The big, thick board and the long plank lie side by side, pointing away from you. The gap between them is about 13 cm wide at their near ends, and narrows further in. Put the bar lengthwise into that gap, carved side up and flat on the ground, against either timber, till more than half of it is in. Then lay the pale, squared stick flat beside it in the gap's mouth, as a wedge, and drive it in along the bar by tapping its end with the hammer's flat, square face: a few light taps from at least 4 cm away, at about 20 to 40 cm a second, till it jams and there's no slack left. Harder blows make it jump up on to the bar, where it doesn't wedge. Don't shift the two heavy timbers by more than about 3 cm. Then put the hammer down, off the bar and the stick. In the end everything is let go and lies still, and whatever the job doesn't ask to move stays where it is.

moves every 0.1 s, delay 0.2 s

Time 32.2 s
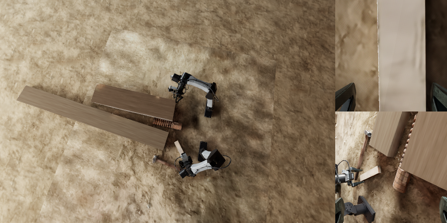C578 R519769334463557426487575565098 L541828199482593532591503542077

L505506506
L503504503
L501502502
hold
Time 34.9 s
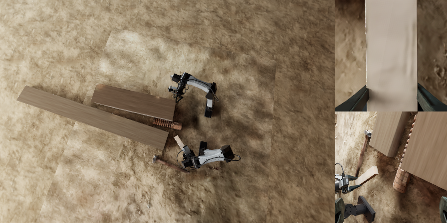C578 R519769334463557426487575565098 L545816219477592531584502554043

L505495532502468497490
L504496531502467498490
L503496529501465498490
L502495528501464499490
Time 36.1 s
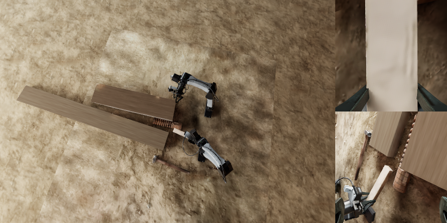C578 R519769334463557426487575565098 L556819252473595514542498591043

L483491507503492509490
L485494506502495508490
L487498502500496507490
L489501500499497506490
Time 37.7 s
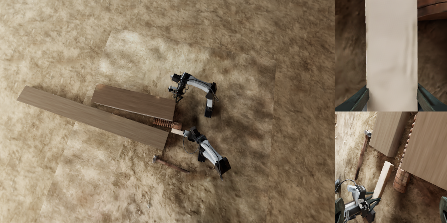C578 R519769334463557426487575565098 L553822256466593512530499595043

L498497502
L499497502
L499497502
L499497502
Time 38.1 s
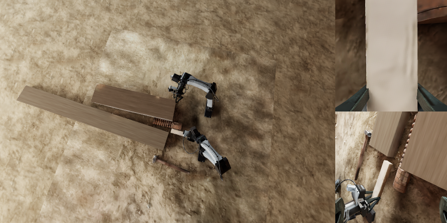C578 R519769334463557426487575565098 L552821255464593511530500596043

L499498502
L499498502
L500498502
L500498502
L499498502
L499498502
L500498502
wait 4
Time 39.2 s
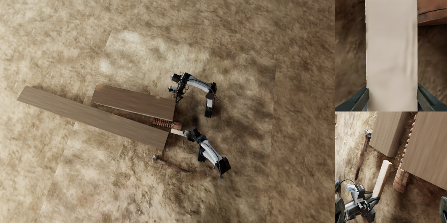C578 R519769334463557426487575565098 L552821256464592512530500596043

L500515500
L499530499
L502540493497500498490
L501540487492501495490
L492528493493501496490
L485519496494501497490
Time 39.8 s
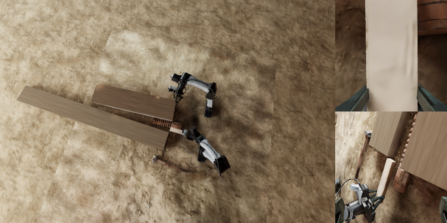C578 R519769334463557426487575565098 L550824260460590517530495595043

L485514497495502497490
L484507501497502498490
L485504503499503499490
L489504502499502498490
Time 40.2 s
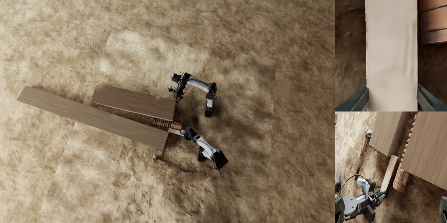C578 R519769334463557426487575565098 L544831259462592512528499596043

L492505501498502498490
L493506501498502498490
L493506500
L493506500
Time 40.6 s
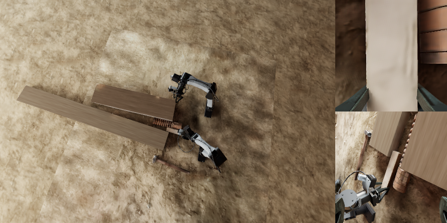C578 R519769334463557426487575565098 L540830260462592512529499596043

L493505501
L496505500
L499505499
L501505499
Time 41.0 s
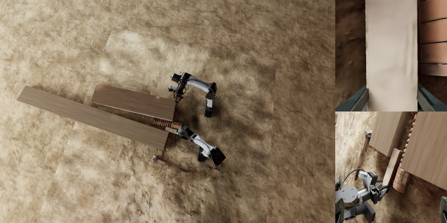C578 R519769334463557426487575565098 L537831260462592512529500596043

L501505499
L501505499
L501504499
L501503499
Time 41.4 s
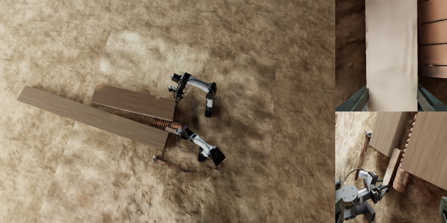C578 R519769334463557426487575565098 L537831260463592512530500595043

L500502500
hold
hold
hold
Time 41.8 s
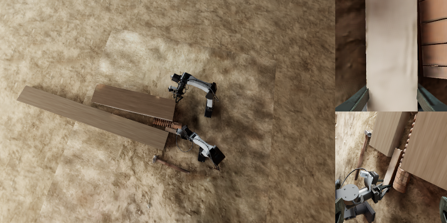C578 R519769334463557426487575565098 L537832260463592512530500595043

hold
L501500499500500500516
L501500499500500500516
L501500499500500500514
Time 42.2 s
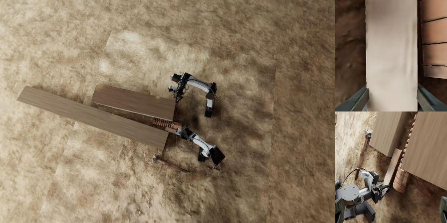C578 R519769334463557426487575565098 L537832260463592512530500595043

L501500499
L502492499
L503485498
L504470497501499500500
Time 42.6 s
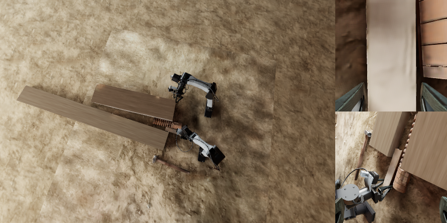C578 R519769334463557426487575565098 L537832260464592512530500595057

L503458498503497501500
L499464493505491500500
L496475488507484499500
L496488480508479496500
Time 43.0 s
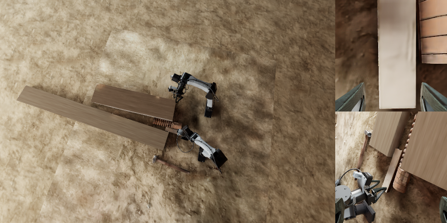C578 R519769334463557426487575565098 L538823258465593510530501596057

L497493479509476495500
L496494479509475495500
L498496478509475495500
L497496478509475495500
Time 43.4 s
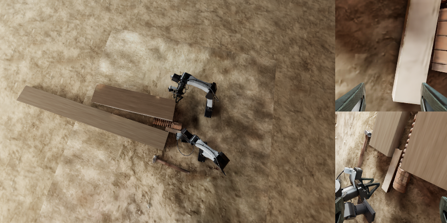C578 R519769334463557426487575565098 L536819252465593509509494599057

L498496478510475495500
L499497478509475494500
L499496479509475494500
L498496479510475494500
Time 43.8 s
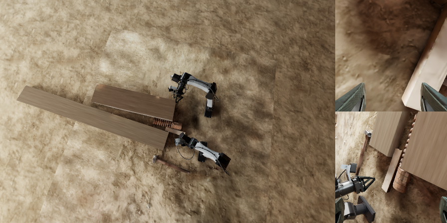C578 R519769334463557426487575565098 L534818244466594507486488598057

L496494480510474495500
L496494480510475495500
L496494481510475496500
L496494481510475496500
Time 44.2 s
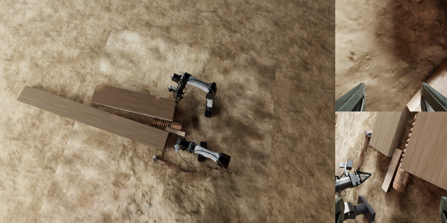C578 R519769334463557426487575565098 L532817234471595505457482588057

L497495481510475496500
L497495481510475496500
L497497482510475496500
L497497482510475495500
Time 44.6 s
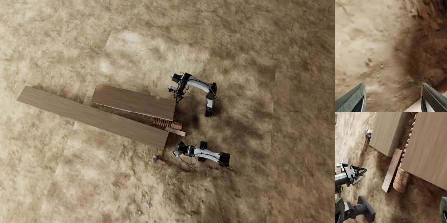C578 R519769334463557426487575565098 L530816226472596505435477572057

L497498481510475495500
L497498481510475495500
L498499482510475495500
L497499482511475495500
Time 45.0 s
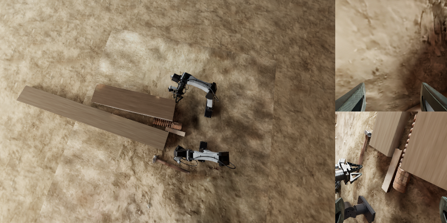C578 R519769334463557426487575565098 L528814218472596506418473550057

L497499482511475495500
L497498482511475495500
L497498483511475495500
L496498482511475495500
